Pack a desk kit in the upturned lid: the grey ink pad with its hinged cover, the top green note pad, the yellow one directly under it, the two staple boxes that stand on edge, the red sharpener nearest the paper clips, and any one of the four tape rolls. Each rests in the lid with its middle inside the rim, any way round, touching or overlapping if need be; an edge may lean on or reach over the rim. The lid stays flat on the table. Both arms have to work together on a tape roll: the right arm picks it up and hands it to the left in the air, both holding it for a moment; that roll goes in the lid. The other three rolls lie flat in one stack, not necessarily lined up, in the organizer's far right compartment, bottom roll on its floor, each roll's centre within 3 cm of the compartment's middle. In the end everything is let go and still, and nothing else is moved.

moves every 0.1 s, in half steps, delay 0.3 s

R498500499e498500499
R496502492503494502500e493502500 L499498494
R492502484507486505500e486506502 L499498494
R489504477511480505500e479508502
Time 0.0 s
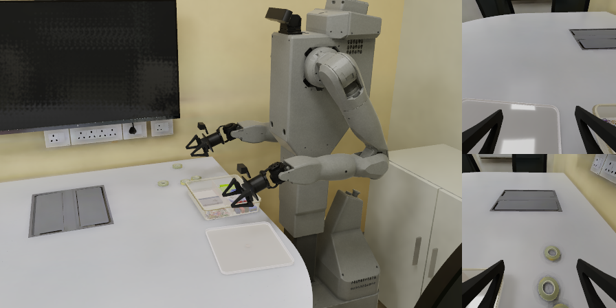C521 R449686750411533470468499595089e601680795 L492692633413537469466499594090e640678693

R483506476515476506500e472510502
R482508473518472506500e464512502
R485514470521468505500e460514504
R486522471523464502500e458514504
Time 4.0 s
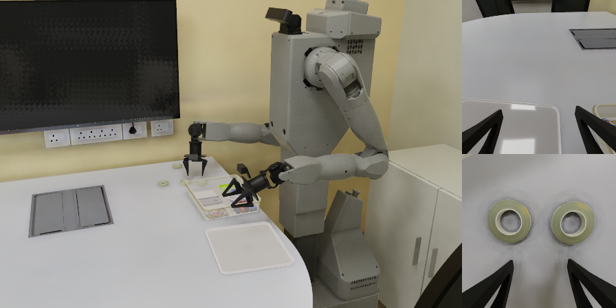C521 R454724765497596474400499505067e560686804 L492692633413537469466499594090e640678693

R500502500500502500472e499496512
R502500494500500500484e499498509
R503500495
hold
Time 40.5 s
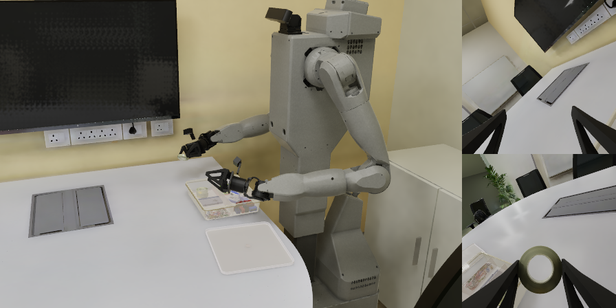C521 R442692748445510417425539554051e572673833 L472681668405480524505565576078e632682662

R508468440477472518490 L476488530477518515500
R508466440477472518490 L477486533476518517500
R506466440479472519490 L475488531476518517500
R508464437477470518490 L477488533477518515500
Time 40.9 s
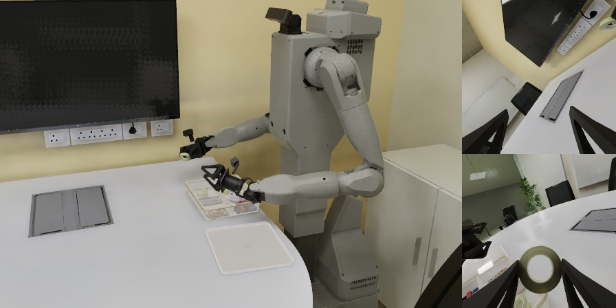C521 R445687736464491407411535531051e563676830 L468679676411475539506577563076e624683656

R507462439477472518490 L477488533477518515500e449496451
R507462439477472518490 L477488533476518517500e448494446
R508464437477472518490 L476488530474520516500
R504468442478474517490 L477488523477516515500
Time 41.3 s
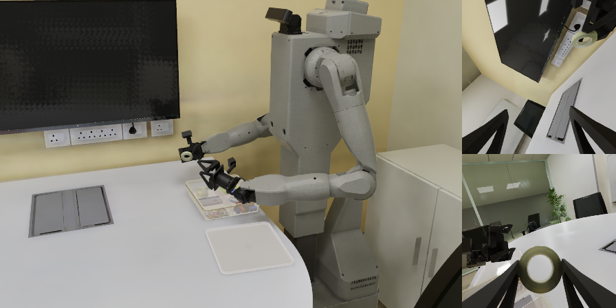C521 R449681725487474404404526506051e553679822 L464677683420473554503587549076e616684651

R502468452482478514490 L478486521481514513500
R502472462485482511490 L485492521486512510500e460484449
R499482477490490507490e480506466 L492496511492508504500e474482447
R499488480491494506490 L493500500489504505500
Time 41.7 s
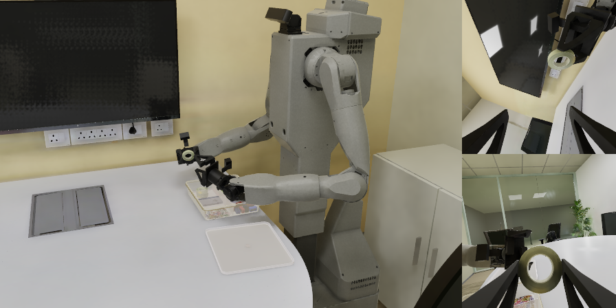C521 R451676714509461408402514484051e542682812 L460675689430474567498594534076e606683643

R505488479492492504490 L487496494491502506500
R505490479494490505490 L491500509492506504500e477486467
R506490482494492505490 L495498511495506504500e476484461
R499486484494494505490 L493496503492504504500
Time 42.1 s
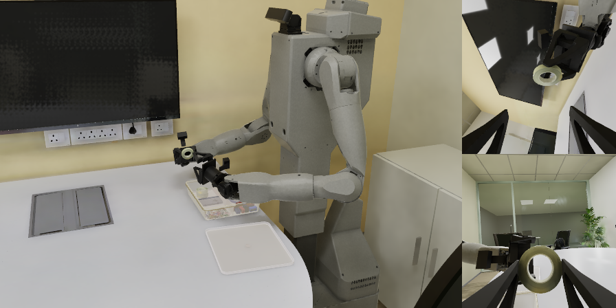C521 R452673709518455412403507476051e537683805 L458674692435476573496596528076e601681636

R503488485494494505490e476494495 L489494492492500504500
R504490483494492505490e474494499 L492498501492504504500
R504490488495492504490 L495498504495504504500e482486470
R494492498 L498500503e487486474
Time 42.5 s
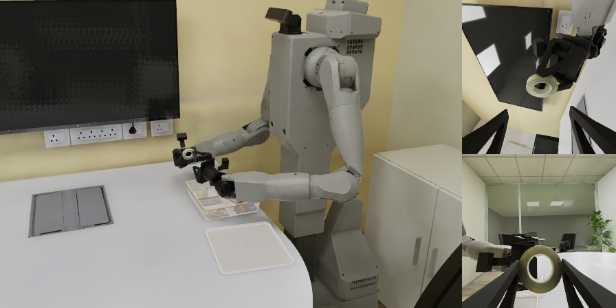C521 R453672706524453415404503471051e534683802 L458674695439478576495597524076e597679632

R496494502 L498500496
L495498489
hold
hold
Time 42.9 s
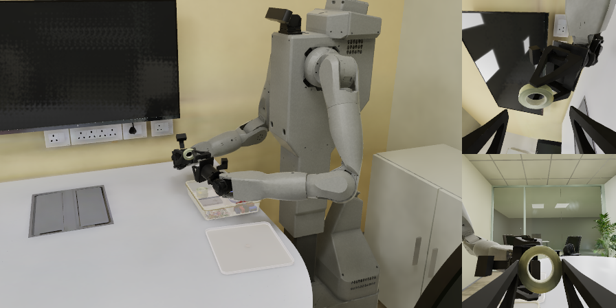C521 R453671703528452417406501467051e531682801 L457674697441479578494597521076e594677628

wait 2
L494496513
L490494525
L488492531
L489488529e481498499
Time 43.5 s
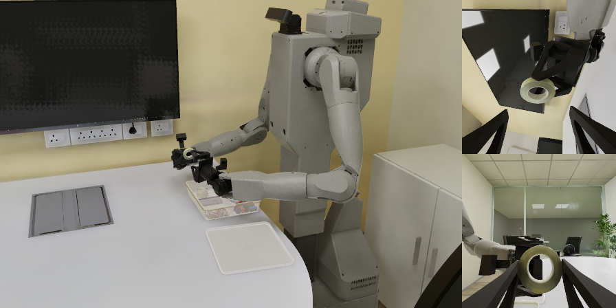C521 R453671703529451418406501467051e531682801 L456674696441479578493597521076e594677628

L493492517e485494490
L493492510
L492490504
L494494513
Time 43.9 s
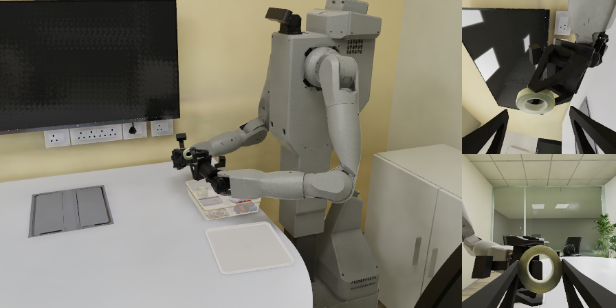C521 R453671703529451418406501467051e531682801 L455673701441479578494597522076e592678630

L494492515
L493492517
L495494514e489496495
L497494508500500500463e491496491
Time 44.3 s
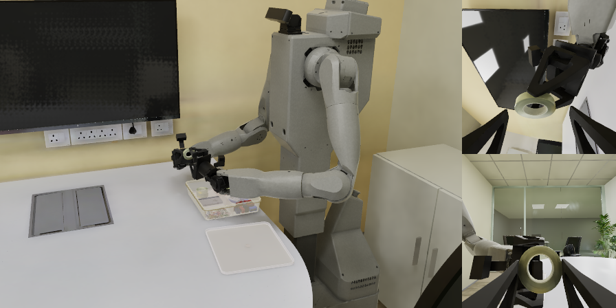C521 R453671703529451418406501467051e531682801 L454673702441479578494598521076e590677629

L499496502500500500463
L498496496500500500477
L500502497500500500488
L500500497500500500488
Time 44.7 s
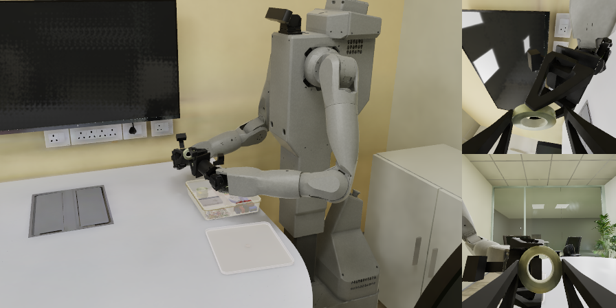C521 R453671703529451418406501467051e531682801 L454672705441479578494597522056e589677629

L500502497500500500488
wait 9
R500498500500500500524
R500500500500500500524
R500500500500500500518
L504496508
